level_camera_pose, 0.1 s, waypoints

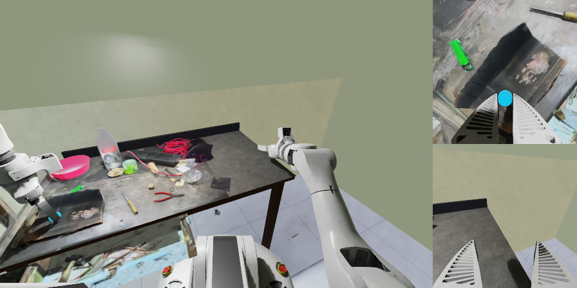R 270 433 754, 2 41 91, 100 -1 -2, 119. L -562 488 404, 1 100 9, 84 4 -54, 28. Base. Camera 527, -1 48 88, 100 1 0
R568608438502541591600499498119 L359622351501600509584504446028 B500500500

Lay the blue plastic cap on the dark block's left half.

R568608438502542591600499498119 L359622351501600509584504446042 B500500501
